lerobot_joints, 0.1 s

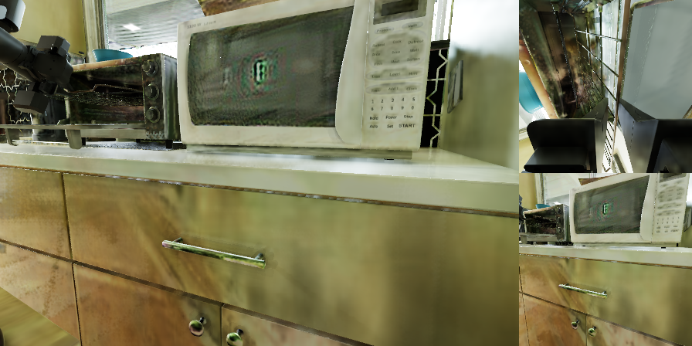R joints 32 69 28 17 10 100, 326 171 152, 85 33 -40, -41 -6 -91, 9. Camera -45 -595 57, 86 49 -16, 49 -87 0
{"j1.pos": 32.3, "j2.pos": 69.2, "j3.pos": 27.6, "j4.pos": 17.4, "j5.pos": 10.1, "j6.pos": 100.1, "grip.pos": 10}

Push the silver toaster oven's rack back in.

{"j1.pos": 30.6, "j2.pos": 73.1, "j3.pos": 30.3, "j4.pos": 18.7, "j5.pos": 8.4, "j6.pos": 99.4, "grip.pos": 4}
